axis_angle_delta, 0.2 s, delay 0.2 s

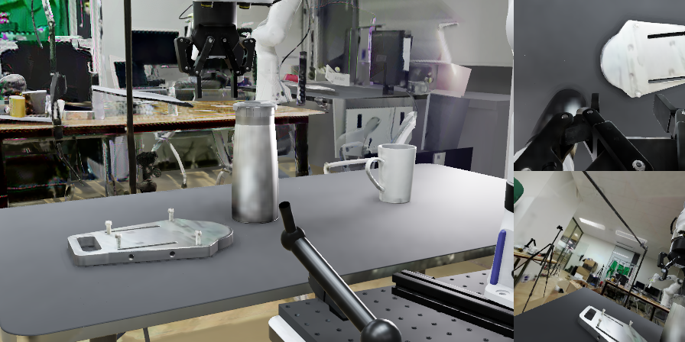R 471 294 263, -6 1 -100, 6 100 0, 60. Camera -591 623 338, 92 -35 -19, -36 -93 0

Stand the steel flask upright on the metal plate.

position: 5.6 -3.5 2.4; rotation: -0.05 0.76 0.64 6.5; gripper: 6.0
